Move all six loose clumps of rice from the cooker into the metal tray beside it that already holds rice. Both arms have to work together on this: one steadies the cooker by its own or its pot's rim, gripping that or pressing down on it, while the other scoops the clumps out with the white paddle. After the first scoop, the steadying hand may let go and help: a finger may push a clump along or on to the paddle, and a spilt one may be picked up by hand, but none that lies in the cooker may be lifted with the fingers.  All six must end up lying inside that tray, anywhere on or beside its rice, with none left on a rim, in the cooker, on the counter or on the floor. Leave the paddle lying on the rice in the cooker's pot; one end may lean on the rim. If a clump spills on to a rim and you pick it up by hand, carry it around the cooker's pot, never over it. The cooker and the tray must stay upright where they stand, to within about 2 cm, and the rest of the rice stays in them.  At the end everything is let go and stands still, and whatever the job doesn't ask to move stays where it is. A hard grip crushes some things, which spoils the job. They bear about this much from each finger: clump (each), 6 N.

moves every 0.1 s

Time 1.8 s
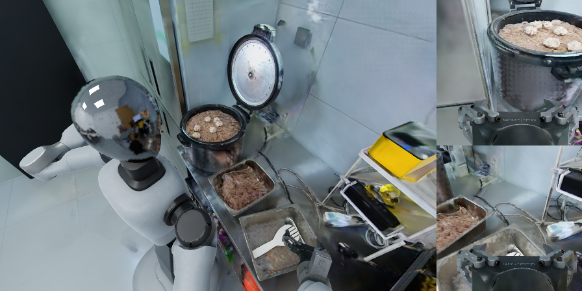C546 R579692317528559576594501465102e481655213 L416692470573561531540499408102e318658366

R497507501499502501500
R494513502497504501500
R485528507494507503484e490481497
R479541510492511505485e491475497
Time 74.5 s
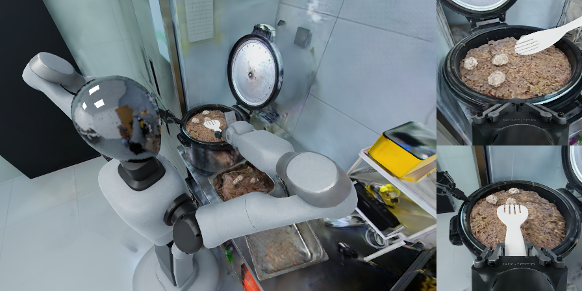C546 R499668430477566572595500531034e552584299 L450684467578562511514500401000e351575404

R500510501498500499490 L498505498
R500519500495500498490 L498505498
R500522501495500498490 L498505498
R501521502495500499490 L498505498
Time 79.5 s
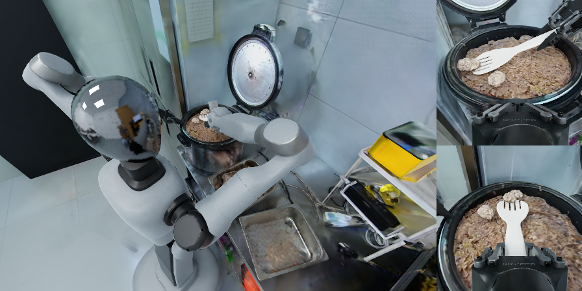C546 R487679459485571569596496526034e548593337 L450684467578562511514500401000e351575404

R499500503 L498505498
R499501503 L498505498
R498501504 L498505498
R498501505 L498505498
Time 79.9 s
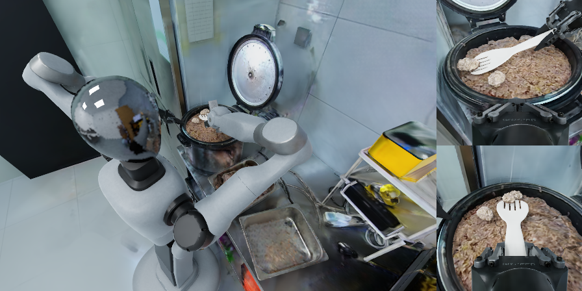C546 R487680461485571569597496526034e547594339 L450684467578562511514500401000e351575404

R498501504 L498505498
R498501504e502507504 L498505498
R498501504e502507504 L498505498
R498501504 L498505498
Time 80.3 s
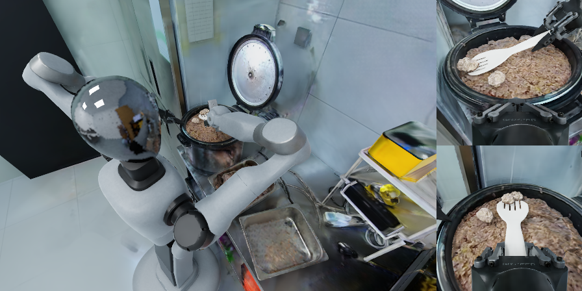C546 R486680462484571569596496526034e547595340 L450684467578562511514500401000e351575404

R499501503 L498505498
R498500503499503507490 L498505498
R496499502497506514490 L498505498
R500500503499501503490 L498505498
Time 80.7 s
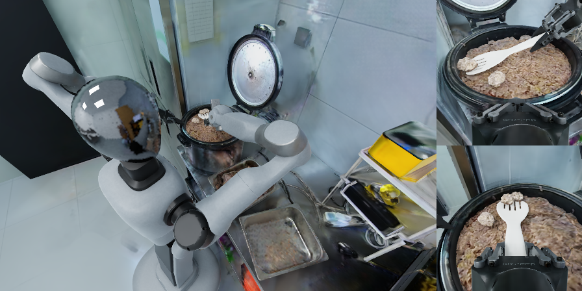C546 R485680463480571568597506522034e549598340 L450684467578562511514500401000e351575404

R502501503503495488490 L498505498
R501500502504493483490 L498505498
R500499500504493483490 L498505498
R499499500500499497490e499500502 L498505498
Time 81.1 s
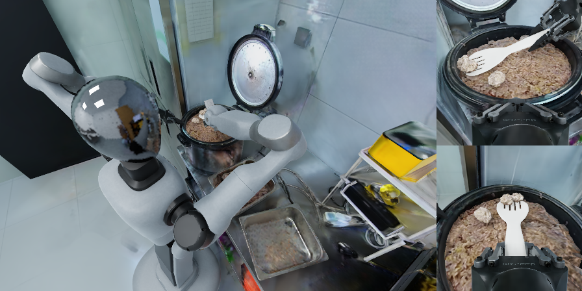C546 R487680465489570570594485529034e545594342 L450684467578562511514500401000e351575404

R496498500496505511490e508511499 L498505498
R499498502497504510490 L498505498
R501499502500501503490 L498505498
L498505498
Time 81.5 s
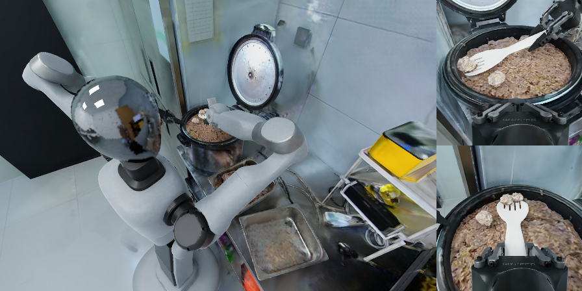C546 R486680465485571568596496526034e547597342 L450684467578562511514500401000e351575404

L498505498
L498505498
L498505498
L498505498
L498505498
R503501501501498500490 L498505498
R506503502502496501490 L498505498
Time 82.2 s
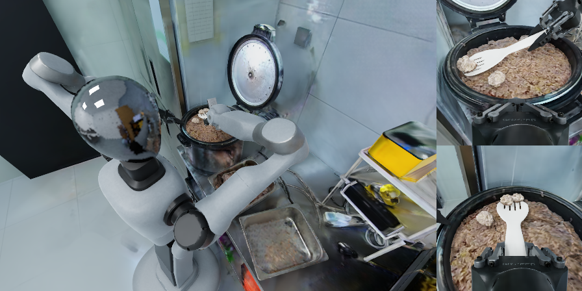C546 R486680465483570569596495528034e548597342 L450684467578562511514500401000e351575404

R509506504502496502490 L498505498
R510508505502495502490 L498505498
R511508505502495502490 L498505498
R512508505502495503490 L498505498
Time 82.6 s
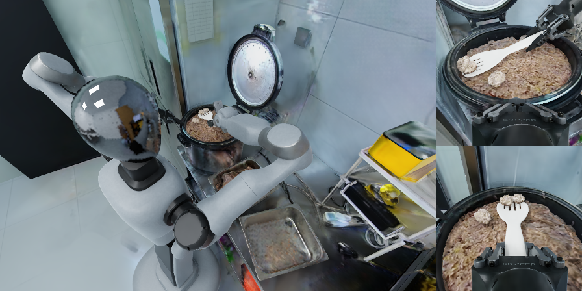C546 R489682467475567570593497536034e551601340 L450684467578562511514500401000e351575404

R511507505502496502490 L498505498
R510506505502497502490 L498505498
R505504502 L498505498
R504503499502500501490 L498505498
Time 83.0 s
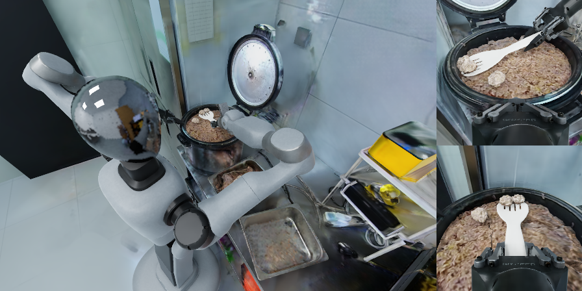C546 R492683468471564571592497540034e554605338 L450684467578562511514500401000e351575404

R503499496505501503490 L498505498
R502498494506501505490 L498505498
R502498490508500506490 L498505498
R503496488509500506490e518521478 L498505498
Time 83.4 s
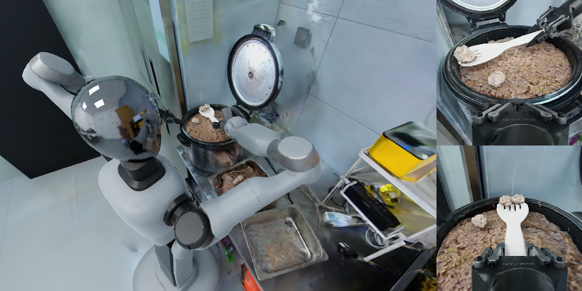C546 R493681466468554578592499539034e559609332 L450684467578562511514500401000e351575404

R507497480508500506490e519521471 L498505498
R507494475509500506490 L498505498
R515496459506500504490 L498505498
R520501444502500502490 L498505498
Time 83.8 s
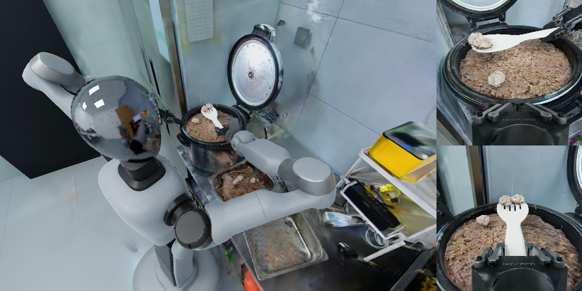C546 R499679454465543583592500539034e565615315 L450684467578562511514500401000e351575404

R524500437 L498505498
R523498435501501501490 L498505498
R525499435 L498505498
R524500435 L498505498
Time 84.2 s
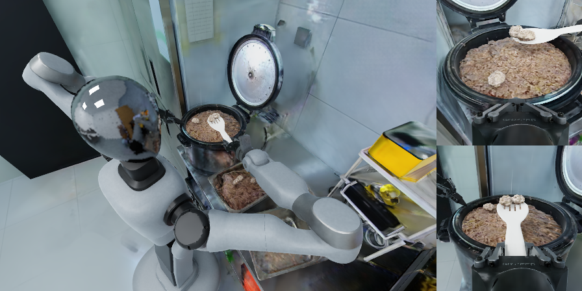C546 R508678431465541584592500538034e567617288 L450684467578562511514500401000e351575404

R527500437501499501490 L498505498
R529501438e475533415 L498505498
R533503439500498501490 L498505498
R534502440500496501490 L498505498
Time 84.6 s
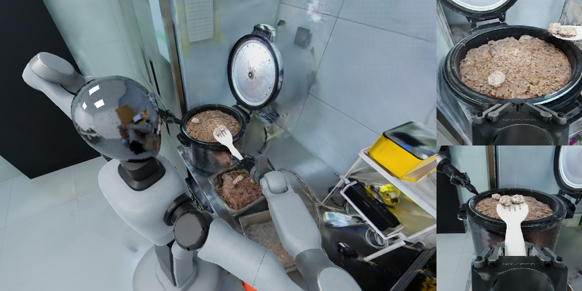C546 R519679402460541582590500544034e556630252 L450684467578562511514500401000e351575404

R538503443500496501490 L498505498
R540503444500496501490 L498505498
R538507446500496501490 L498505498
R537510450500497500490 L498505498
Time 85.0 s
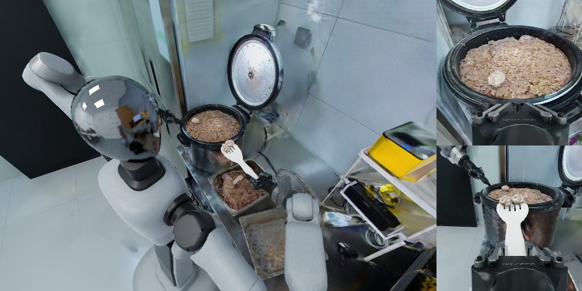C546 R532682378453541578586500552034e542643234 L450684467578562511514500401000e351575404

R530521458498499499490 L498505498
R524530465497500499490 L498505498
R515540470496499499490 L498505498
R513547473495500498490 L498505498
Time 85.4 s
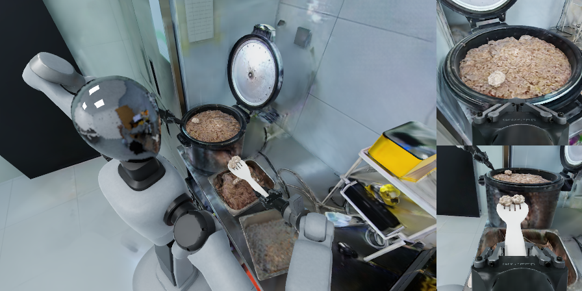C546 R541692365453545576585499553034e535648229 L450684467578562511514500401000e351575404

R511549474494500498490 L498505498
R510548475495500499490 L498505498
R509542478495500499490 L498505498
R507537480495501499490 L498505498
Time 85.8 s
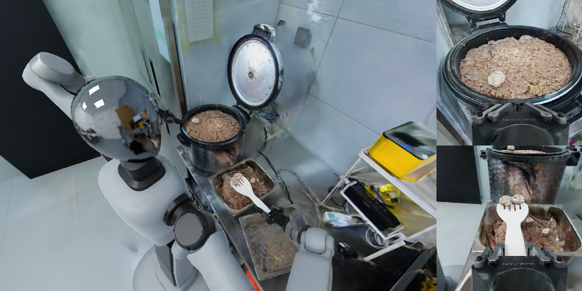C546 R545711356454552572584500554034e534647228 L450684467578562511514500401000e351575404

R505524488 L498505498
R502516492 L498505498
R501508496 L498505498
R500504498 L498505498
